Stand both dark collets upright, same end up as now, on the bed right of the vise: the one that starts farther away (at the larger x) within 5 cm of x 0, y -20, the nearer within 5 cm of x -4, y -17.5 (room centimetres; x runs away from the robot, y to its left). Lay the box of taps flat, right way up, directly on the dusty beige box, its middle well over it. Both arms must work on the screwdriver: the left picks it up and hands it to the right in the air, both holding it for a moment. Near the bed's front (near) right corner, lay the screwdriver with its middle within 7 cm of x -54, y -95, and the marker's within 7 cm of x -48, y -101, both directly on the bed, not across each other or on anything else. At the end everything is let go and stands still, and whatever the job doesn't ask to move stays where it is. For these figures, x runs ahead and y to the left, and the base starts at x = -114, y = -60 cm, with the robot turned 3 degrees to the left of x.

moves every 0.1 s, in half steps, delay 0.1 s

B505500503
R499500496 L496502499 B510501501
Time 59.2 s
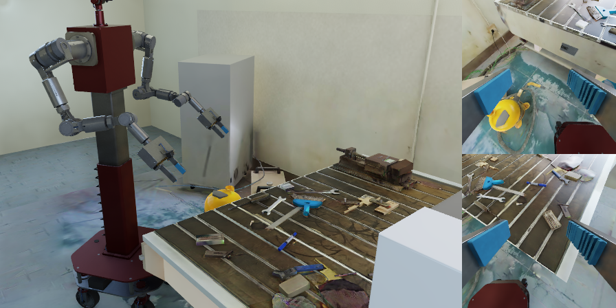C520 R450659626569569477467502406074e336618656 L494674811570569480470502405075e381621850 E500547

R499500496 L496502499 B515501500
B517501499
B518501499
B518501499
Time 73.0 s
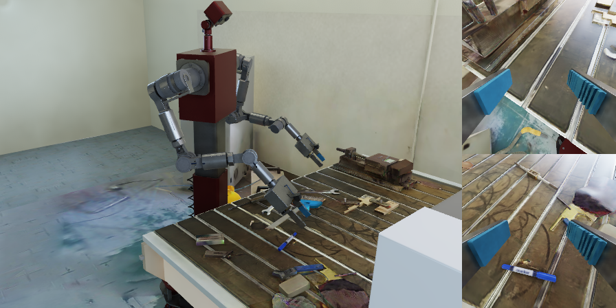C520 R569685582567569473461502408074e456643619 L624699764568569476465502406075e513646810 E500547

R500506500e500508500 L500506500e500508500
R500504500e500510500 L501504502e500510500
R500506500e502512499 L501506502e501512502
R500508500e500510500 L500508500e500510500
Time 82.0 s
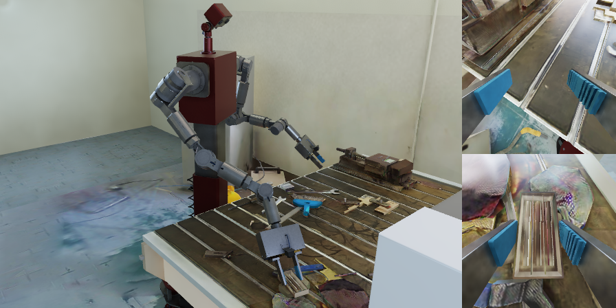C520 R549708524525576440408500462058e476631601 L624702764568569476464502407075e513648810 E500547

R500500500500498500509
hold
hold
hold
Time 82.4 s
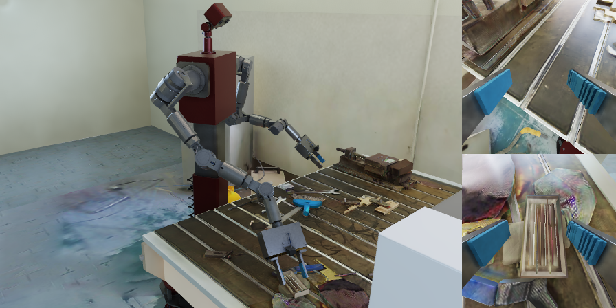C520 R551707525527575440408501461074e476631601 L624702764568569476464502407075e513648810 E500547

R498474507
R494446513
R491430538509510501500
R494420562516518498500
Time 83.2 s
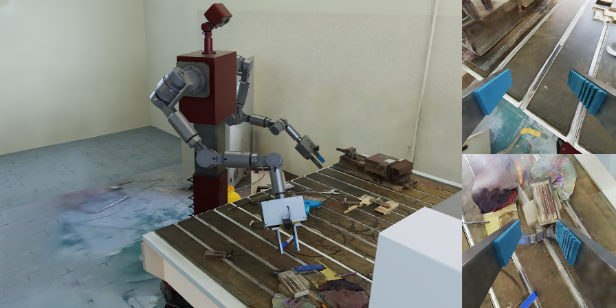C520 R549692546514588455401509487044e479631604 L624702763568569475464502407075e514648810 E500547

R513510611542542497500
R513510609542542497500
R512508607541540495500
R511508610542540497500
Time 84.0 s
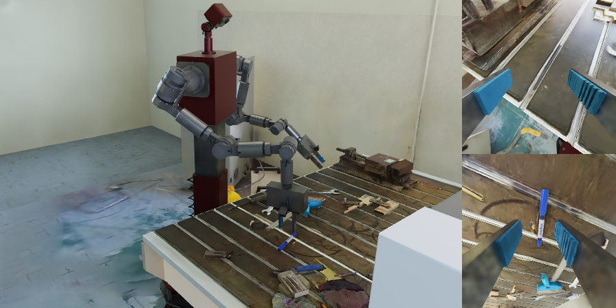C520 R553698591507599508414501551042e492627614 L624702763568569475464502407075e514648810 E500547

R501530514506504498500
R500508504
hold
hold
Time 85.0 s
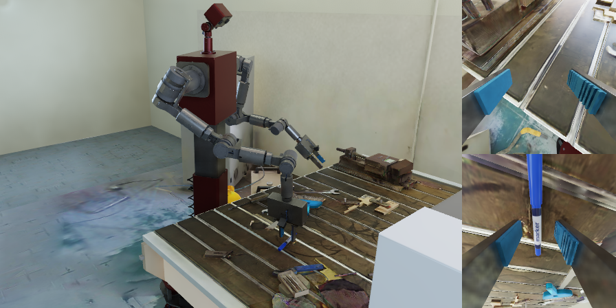C520 R555712595508599512419499558042e493627615 L624702763568569475464502407075e514648810 E500547

R503522501
R502510499500500500465
R500504500500500500465
R502500499500500500488
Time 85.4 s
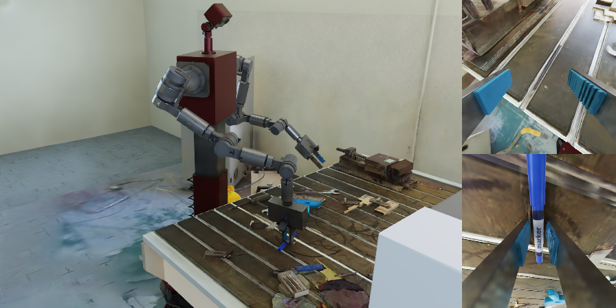C520 R556715596508599512419500559015e494625615 L624702763568569475464502407075e514648810 E500547

hold
hold
hold
R500500500500500500504
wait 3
R497472499
R497442499
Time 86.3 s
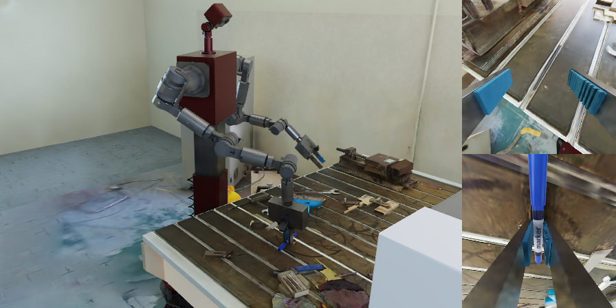C520 R556714596508599512419499558011e493626615 L624702763568569475464502407075e514648810 E500547

R470424499500498500500
R441416502500494500500
R404456507500492500500
R386492510500492500500
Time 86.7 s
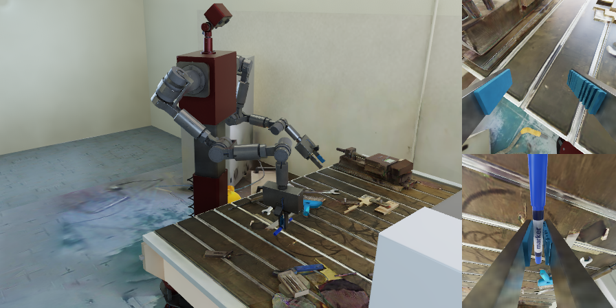C520 R548698596509599512417501555011e486632617 L624702764568569476465502407075e513648810 E500547

R378502511500490500500
R376504512501490502500
R373504510501490502500
R378504511500490500500
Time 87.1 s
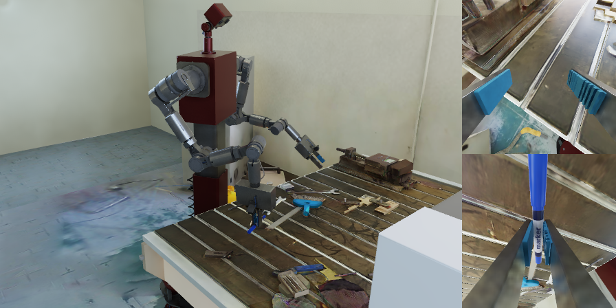C520 R522698598508599512413501549011e467643622 L624702764568569476465502407075e513648810 E500547

R375504510500490500500
R375502510501490502500
R373502510501492502500
R376504512500490500500
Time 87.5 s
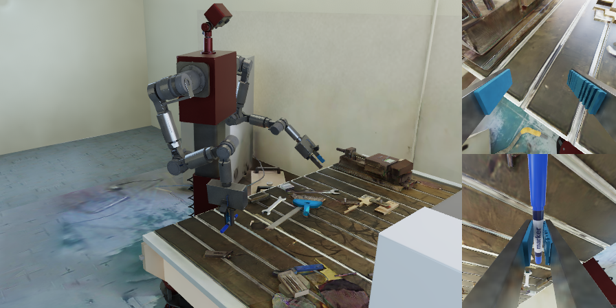C520 R496698600507599513409501542011e445648626 L624702764568569476465502407075e513648810 E500547

R388520511500490500500
R403534510501494502500
R442554505
R479568502
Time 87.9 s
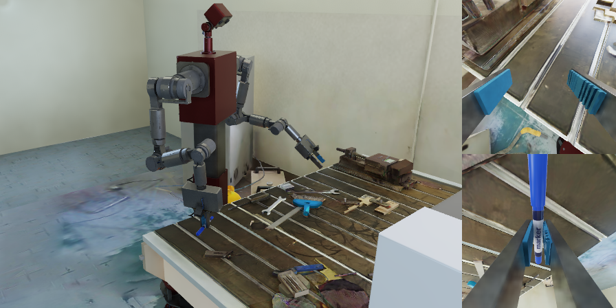C520 R475703602506599514407500537011e426646632 L624702763568569476464502407075e513648810 E500547

R494554502
R498534501
R500524500
R500520500
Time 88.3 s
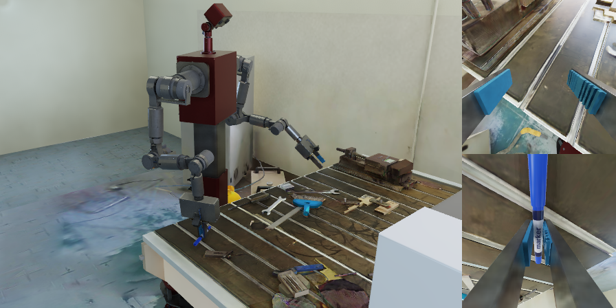C520 R473713602506599513407501537011e422645634 L624702763568569475464502407075e514648810 E500547

R500510500500498500522
R500502500500498500522
R500500500500500500507
hold
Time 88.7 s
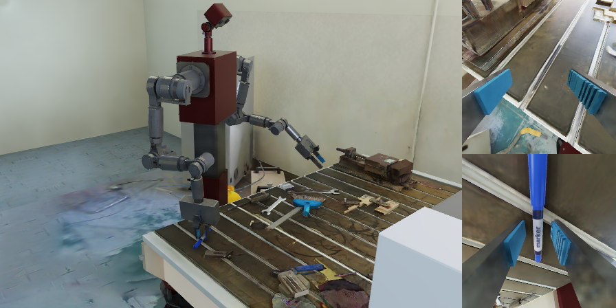C520 R473715602506599513407500537033e422645634 L624702763568569475464502407075e513648810 E500547

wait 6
R499478498 L491474504
R499454498 L481446507
R498428501 L464426512
R496408501 L449412518
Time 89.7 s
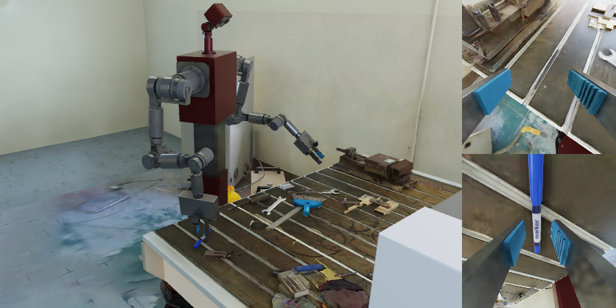C520 R472708602505599514407500537033e422646634 L622693764569568475465502407075e511648812 E500547

R492408518 L443442520
R485414534 L443476518
R485436534 L466490511
R488454530 L491498504
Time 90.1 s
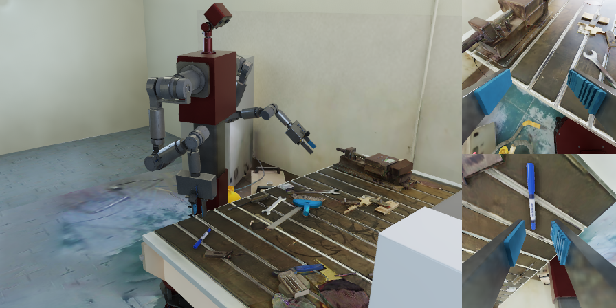C520 R470689606505599513407500537033e425646631 L610683768568569475464502407075e504647815 E500547

R496476517
R500496504
hold
hold
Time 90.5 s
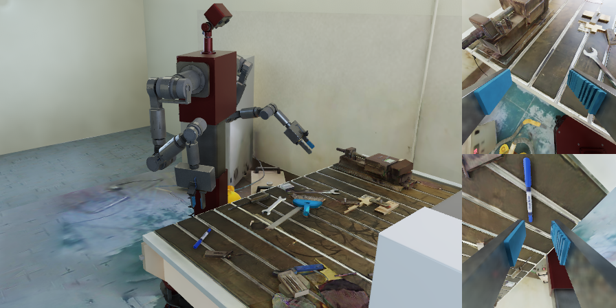C520 R469684610505599513407500536033e427647632 L610683768568569476464502407075e503647816 E500547

B501500495
B501500489
B501500484
B502500482
B502500481
B502500481
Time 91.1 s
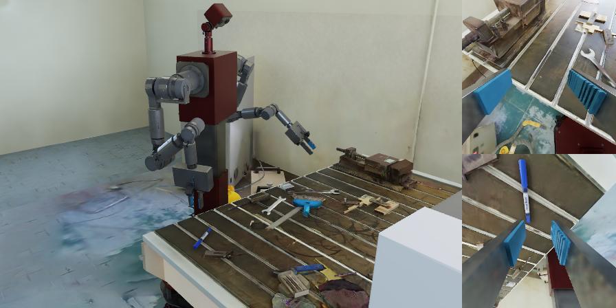C520 R467684610506599513408500539033e425647633 L611683765567569474462502408075e505647815 E500547

B502500481
B502500481
B502500481
B502500481
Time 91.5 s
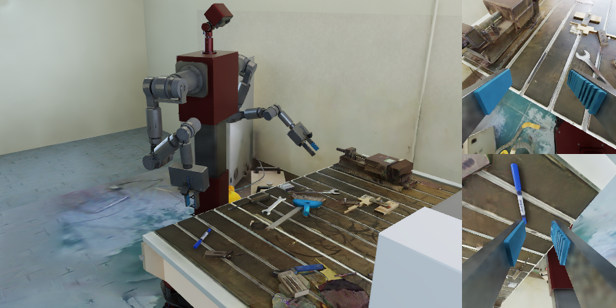C520 R463684610506599513409500542033e422647636 L613683760566569471458502409075e509647814 E500547

B502500480
B502500480
B503500480
B503500480
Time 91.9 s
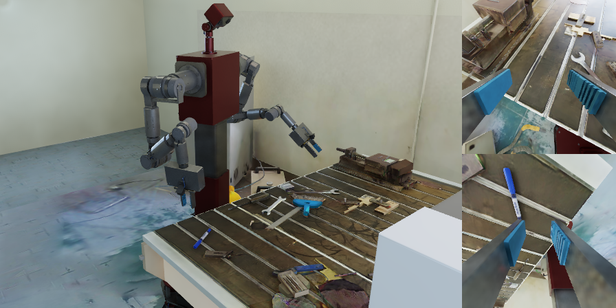C520 R459684611507599513411500546033e419647638 L615683754565569469455502411075e514647813 E500547

B503500481
B502500481
B502500481
B502500481
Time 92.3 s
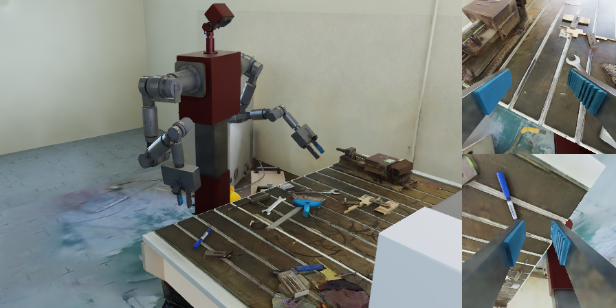C520 R455684612507599512413500549033e417647640 L617683749564569466451502413075e518647811 E500547

B502500480
B502500480
B502500481
B502500481
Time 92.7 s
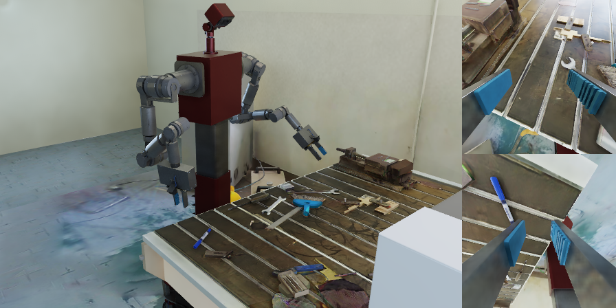C520 R452684613508599512415500553033e414647643 L619683743563569464448502415075e522647810 E500547

B502500481
B502500481
B502500480
B503500480
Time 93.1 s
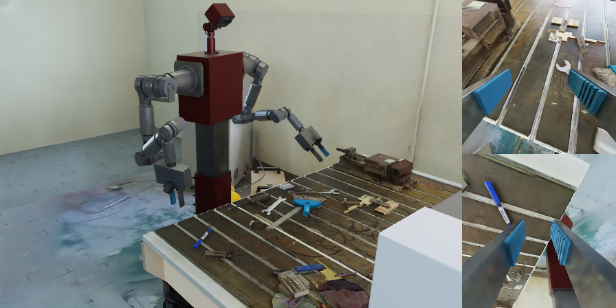C520 R448684614508599512417500556033e412647645 L620683738561569461445502417075e526647808 E500547

B503500480
B502500486
B501499492
hold
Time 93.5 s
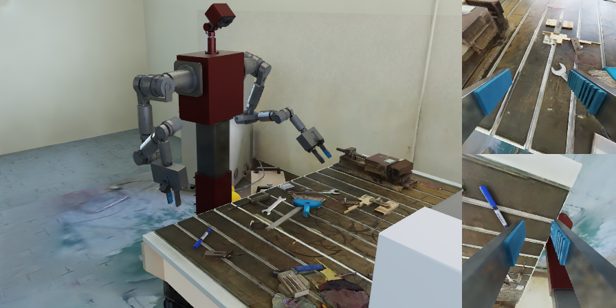C520 R445684615509599512419500559033e410647648 L622683733560569459442502419075e530647806 E500547

hold
hold
hold
L471506484503520500500
L442510468507540500500
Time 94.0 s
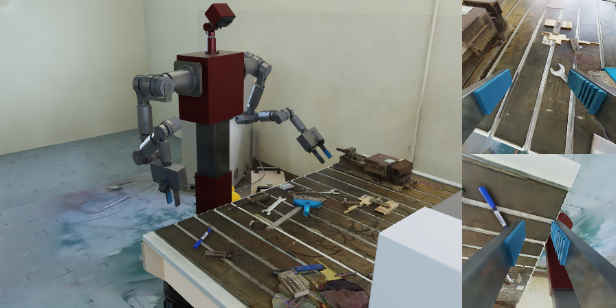C520 R444684615509599511420500560033e410647648 L620683731558569457439503421075e532647807 E500547

L420514460511554502478
L411514454511560502478
L411516454511560502492
L408518456513562500500e603462538
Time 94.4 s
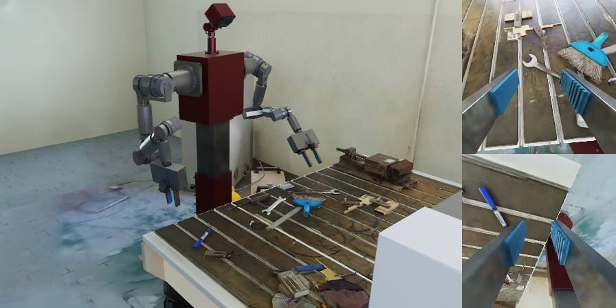C520 R444684615509599511420500560033e409647648 L603686722537574443413507451055e544642820 E500547

L408514453510562500500
L408514453511562502500
L411514454511560502500
L412512455511560502500
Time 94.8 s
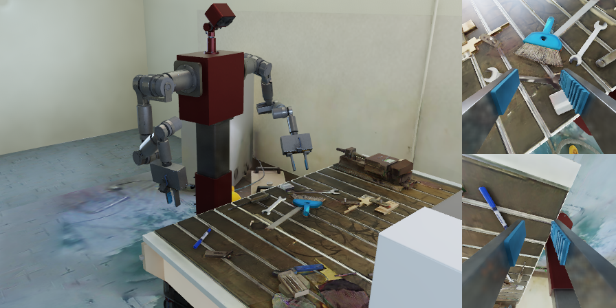C520 R444684615509599511420500559033e410647648 L583689712509578438400508497054e565635821 E500547

L410510452511560502500
L410512452510562500500
L410512452510562500500
L411512454511560502500
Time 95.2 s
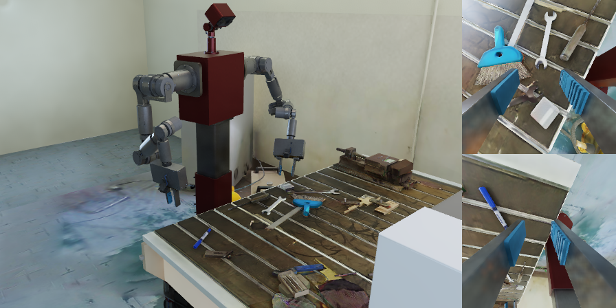C520 R444684615509599512420500559033e410647648 L564692702481583448410506543054e579632806 E500547

L413514453511558502500e498514382
L409518451511560502500e473520373
L435530463505538504500
L458546477502518503500
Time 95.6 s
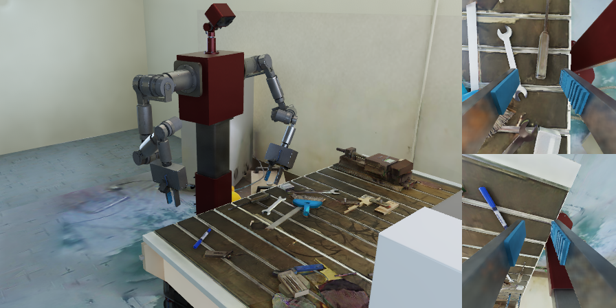C520 R444684615509599511420500560033e409647648 L546697693462587467436501577054e579634783 E500547

L482532489503508500500e467520479
L492508496e478514494
hold
hold
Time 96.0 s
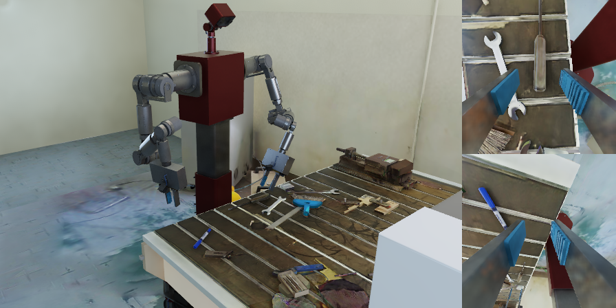C520 R444684615509599511420500560033e409647648 L542702691460587471441499581054e575636777 E500547

hold
L499526496497498500500
L497552490
L494548492e453526490
L491538492e447526489
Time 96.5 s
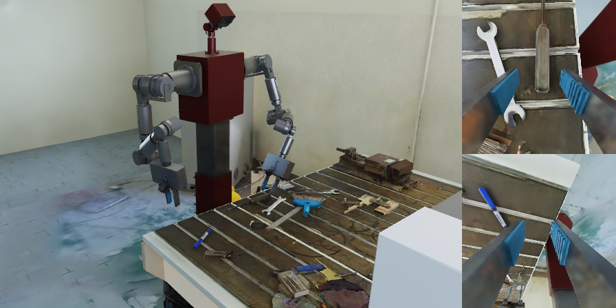C520 R444684615509599511420500560033e409647648 L543708690461587470440501580054e573637777 E500547

L491530494
L493522498
L499510498500500500460
L499502498500500500460e485506496
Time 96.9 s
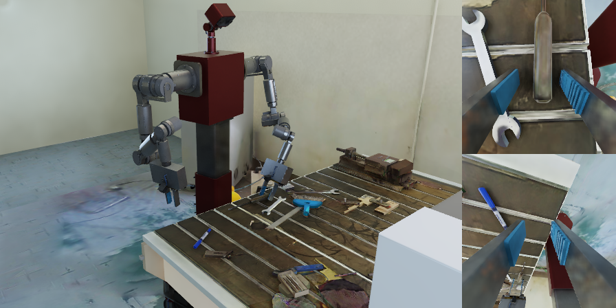C520 R444684615509599511420500560033e409647648 L541714689460587470440500580043e566641775 E500547

L500502500500500500483e486506498
L500502500500500500491
L500500500500500500491
L500500500500500500491
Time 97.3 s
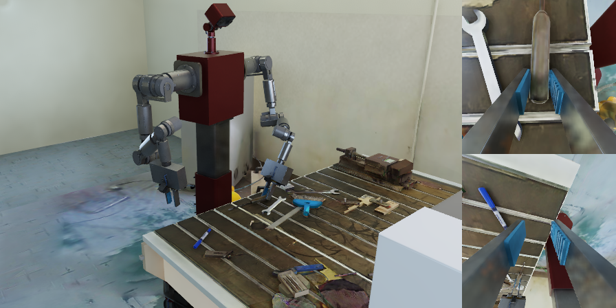C520 R444684615509599511420500560033e411647648 L541714689461587470440501580024e565641775 E500547

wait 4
R534496512503500498500 L501486502
R568490527506500495500 L504472502
R593486538510500493518 L506456505
R612484543513500490518 L508442504e497502502
R619482546512498489505 L501438492500496500490e487504490
